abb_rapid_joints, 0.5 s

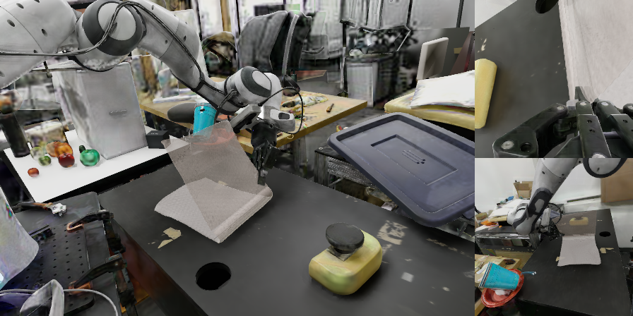R joints 21 67 -20 -63 -15 87 9, 592 -48 66, -52 -60 -60, -21 78 -59, 5. Camera 224 -651 477, 41 81 -43, 87 -49 -9
MoveAbsJ [21.2,66.5,-20.2,-63.0,-15.3,87.3,9.3], vmax, fine, tool0;
g_MoveTo 4.6;

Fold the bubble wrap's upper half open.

MoveAbsJ [8.0,63.3,-11.9,-61.9,-1.5,83.9,-3.2], vmax, fine, tool0;
g_MoveTo 0.2;
